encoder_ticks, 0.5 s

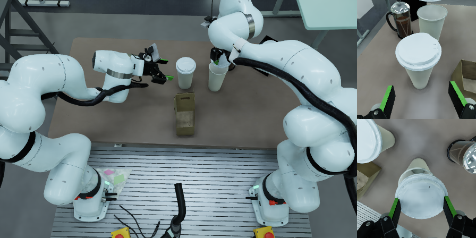R joints -87 -1 112 -107 1 106 -15, 499 -161 222, -1 0 -100, 69 -73 0, 74. L joints -98 -20 67 -140 -84 156 125, 475 66 155, 26 -82 -51, -95 -30 0, 89. Camera -249 10 1164, 43 1 -90, 3 -100 0
1063,2042,3324,828,2063,3259,1876,74,932,1823,2812,457,1094,3828,3467,89

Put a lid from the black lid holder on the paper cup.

1071,2057,3332,825,2046,3262,1879,64,932,1823,2812,457,1094,3828,3467,89
